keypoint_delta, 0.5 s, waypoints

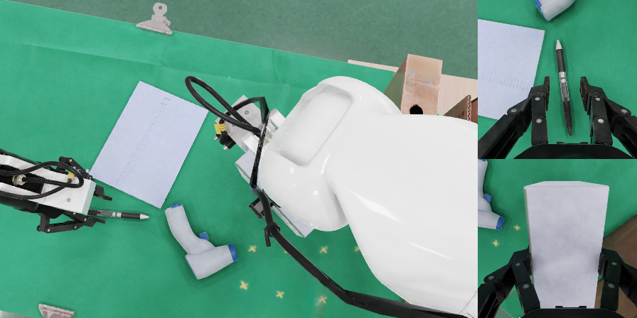R 65 685 180, 2 98 21, 73 -16 66, 64. L -235 828 172, 44 90 -4, -22 7 -97, 36. Camera 895, 0 95 30, 100 0 0

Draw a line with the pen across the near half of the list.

R499499499531494529469507473 L492522501516493509500499495
